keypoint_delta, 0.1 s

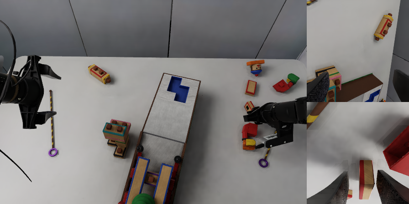R 350 639 405, -11 86 49, -97 0 -23, 35. L -258 455 348, 23 83 51, 3 -53 85, 82. Camera 665, 0 81 58, 100 0 0

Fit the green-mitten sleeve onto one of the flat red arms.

R501502503492500498501500499 L500500500500497504500502496
